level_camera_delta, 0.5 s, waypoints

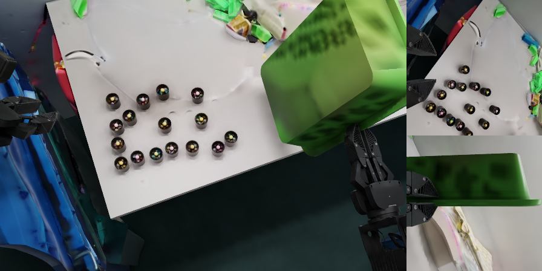R 301 800 274, -19 1 98, 91 37 17, 10. L -303 773 301, 29 85 43, 82 2 -58, 37. Camera 1015, 0 95 31, 100 0 0

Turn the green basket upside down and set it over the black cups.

R470495490487501578490 L500500499499502500500
